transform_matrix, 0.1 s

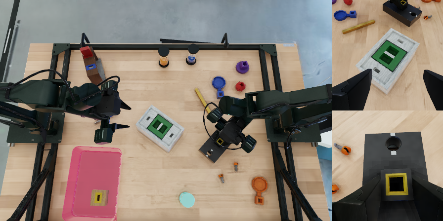R -68 -202 76, -44 42 -80, 69 73 0, 28. L -18 120 224, -3 -72 -70, -100 3 0, 55. Camera -226 -8 932, 31 0 -95, 0 -100 -1
right matrix: -0.581 0.686 -0.438 -0.068 0.543 0.728 0.418 -0.202 0.606 0.005 -0.796 0.076; gripper: 0.028
left matrix: -0.024 -0.999 -0.025 -0.018 -0.698 0.035 -0.715 0.120 0.716 0.000 -0.698 0.224; gripper: 0.055

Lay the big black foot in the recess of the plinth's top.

right matrix: -0.570 0.704 -0.423 -0.066 0.558 0.710 0.430 -0.199 0.603 0.009 -0.798 0.082; gripper: 0.000
left matrix: -0.024 -0.999 -0.025 -0.018 -0.698 0.034 -0.715 0.120 0.716 0.000 -0.698 0.224
